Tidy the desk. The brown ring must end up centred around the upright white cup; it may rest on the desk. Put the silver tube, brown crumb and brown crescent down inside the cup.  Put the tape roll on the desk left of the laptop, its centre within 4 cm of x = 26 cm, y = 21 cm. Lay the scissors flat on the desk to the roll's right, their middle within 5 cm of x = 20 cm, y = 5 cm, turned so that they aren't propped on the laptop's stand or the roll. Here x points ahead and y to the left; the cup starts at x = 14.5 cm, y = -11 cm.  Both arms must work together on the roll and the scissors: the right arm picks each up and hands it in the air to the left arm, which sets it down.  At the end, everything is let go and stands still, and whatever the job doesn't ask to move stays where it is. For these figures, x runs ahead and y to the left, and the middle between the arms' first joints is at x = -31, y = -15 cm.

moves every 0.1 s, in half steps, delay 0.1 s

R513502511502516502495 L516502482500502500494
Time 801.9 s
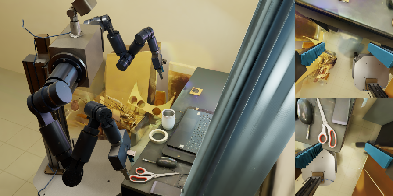C534 R485751475529596499487502401092e431730450 L528752683528596497491499400092e471730709

R526506521506530503494 L532504461498504500494
R544506538510546503486e553492529 L552506436498508498485
R555508549510562503488e564488538 L568508421500510498486e548472475
R561510550511566505484 L576508412500510498481e553466468
R564510554513568505487 L577508410498510498484
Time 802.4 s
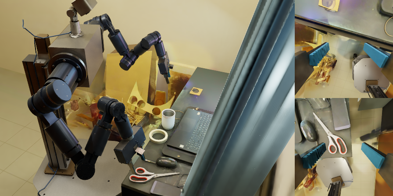C534 R496753483524597495446509416072e443729459 L540755670527596497484501401069e479726704

R564508556515570505484 L577506408498510498481
R564510556515570505486e554480557 L579506406498512498485
R564510556513570505483e551474551 L579506406498512498487
R564510552513568505486 L577506406498510498490
R564510556515568505483 L577506406498512498500
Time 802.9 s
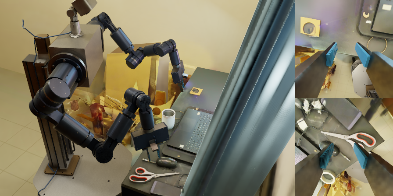C534 R513756498515599493405512473041e458725478 L561758646527596494474501403038e492715689

R564510556515570505486 L579506404498512498500
R564508556513570505500 L564522419498508498500
R564508556513568505500 L548540435498506498500
R566508556515570505500 L524550461
R566508556515570505500 L506550481
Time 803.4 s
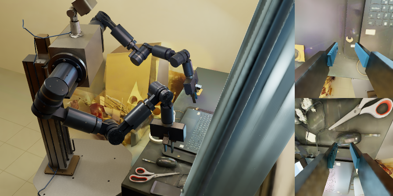C534 R531759513507600499410507542027e469715495 L577766628527596492466502406037e500701673

R557526550512560503500 L499528490
R551546543510552503500 L497506492
R526554521504528502500 L499498492
R509554505 L499498492
R500534500 L499498492
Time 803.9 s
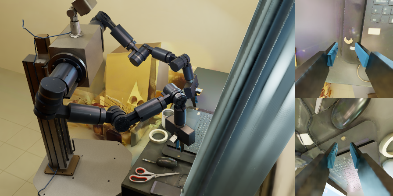C534 R544768524506600504436500577027e474706503 L578772627527596492466502406037e499701672

R500508498e501500488 L501498492
Re503498488 L501500494
R499502494
hold
hold
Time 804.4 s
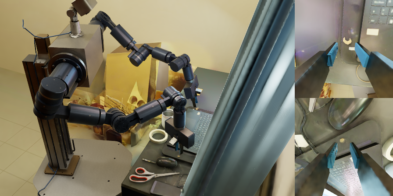C534 R543771524506600504436500577027e474706502 L578772626527596491466501406037e499701671

hold
hold
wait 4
R498512498 L512508495
R495524494498500502500 L525518487498502498500
R495528494 L521520488
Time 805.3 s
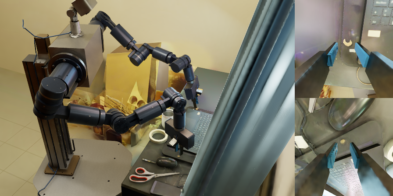C534 R543773523505600504436500577027e474707502 L580773626528596491466501406037e499699670

R498526496 L513524491
R500514498 L508514495
hold
hold
hold
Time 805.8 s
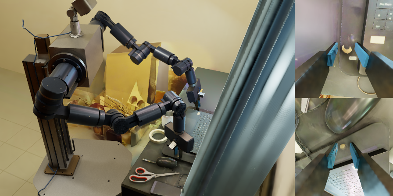C534 R543777523504600504436500577027e473708502 L582777624528595490465501406037e500695666

hold
L498500500502500498500
L496502500504498498500
R500502500 L498504502
R502504500
R502504500 L500500500
L500502500
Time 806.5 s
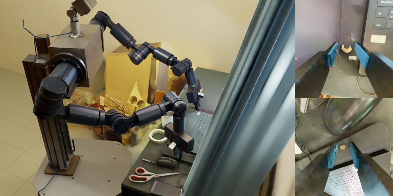C534 R543778523504600504436500577027e473708502 L582777624529595492466502406037e500696666

R500502500 L500504498
R500504500 L502504500
R500504500
R500504500
R500504500500500502489 L500502500500500500489
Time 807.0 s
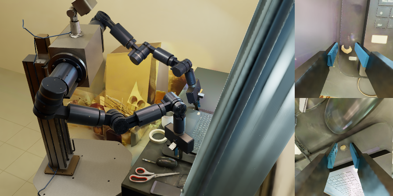C534 R543778522504600504436500577027e473708502 L582778624529595492466502406037e500695665

R500502500500500502489 L500502498500500500489
hold
hold
hold
hold
R500500500500500500491 L502504500500500500489
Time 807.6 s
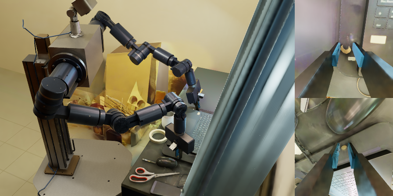C534 R543778522504600503436500577017e474707502 L582778624529595492466502406027e500695665

R500500500500500500491 L502504500500500500489
L500500500500500500495
L500500500500500500495
L500502500500500500494
R500500500500500500504 L500502500500500500504
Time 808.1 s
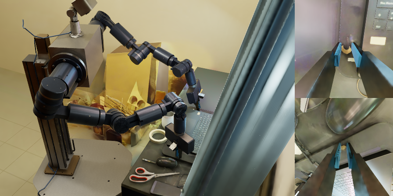C534 R543778522504600503436500577012e474707502 L583778623529595492466502406022e500694664

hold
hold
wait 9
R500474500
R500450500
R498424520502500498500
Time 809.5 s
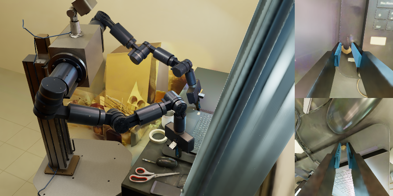C534 R543775522504600503436500577012e474707502 L583778624529595492466502406022e500694664

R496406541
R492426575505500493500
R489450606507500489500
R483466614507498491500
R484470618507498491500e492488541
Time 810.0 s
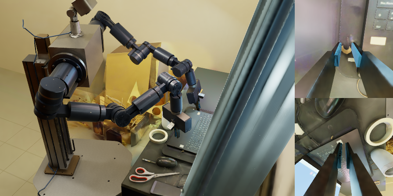C534 R541757541509599508437500578007e474703509 L583778624529595492466502406022e500694664

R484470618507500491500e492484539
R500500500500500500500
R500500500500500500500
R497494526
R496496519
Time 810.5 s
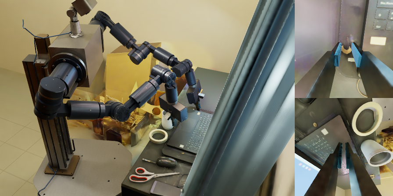C534 R539753556513599511437500578007e473701514 L583778624529595492466502406022e500694664

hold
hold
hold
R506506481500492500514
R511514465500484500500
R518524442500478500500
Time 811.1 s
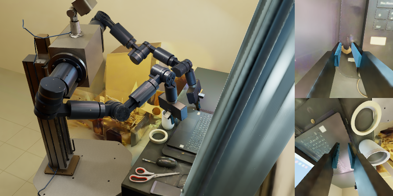C534 R539754555513598511433501574019e473701513 L583778624529595492466502406022e500694664

R523530425498470502500
R526534415498466502505
R529534411500464500505
R528540417500468500500
R525544427498472502500
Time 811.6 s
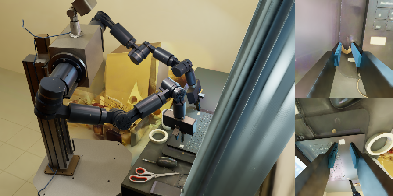C534 R546763534508599514413500549026e476703501 L583778624529595492466502406022e500694664

R514542460498486502500
R507540491500498500500
R502524502
R500506500
hold
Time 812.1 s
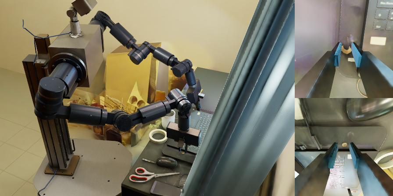C534 R549772526506599514409500541026e477701498 L583778624529595492466502406022e500694664

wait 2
R501510506
R501522512
R501524512
R503522508
R502512504
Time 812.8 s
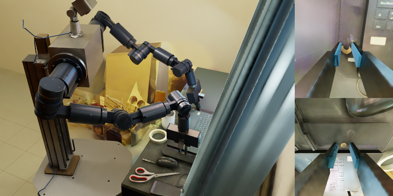C534 R549776528506599514409500541026e477701500 L583778623529595492466502406022e500694664

hold
hold
hold
R502500502
R502502504
R502502504
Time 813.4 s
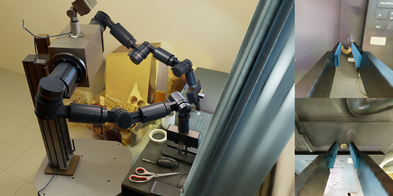C534 R549777528506599514409500541026e477700501 L583778623529595492466502406022e500694664

R502504504
R502504502
hold
R500502502
R500504502
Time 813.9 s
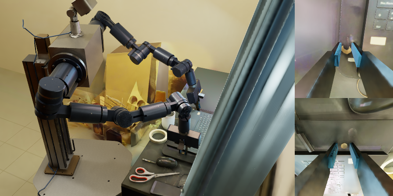C534 R550778529506599514409500541026e478699502 L583778623529595492466502406022e500694664

hold
hold
hold
hold
R500500500500500500490
R502500500500500500490
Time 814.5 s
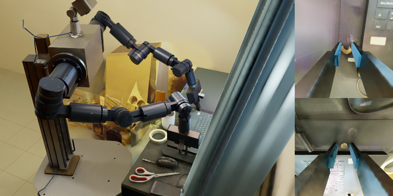C534 R550778529506599514409500541022e478699502 L583778623529595492466502406022e500694664

hold
hold
hold
hold
R500502500500498500491
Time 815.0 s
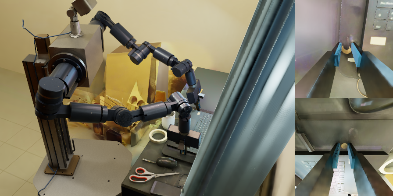C534 R550778529506599514409500541017e478699502 L583778624529595492466502406022e500694664

R500500502500498500491
hold
hold
hold
R500500500500500500504
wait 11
R498484496
R497468492
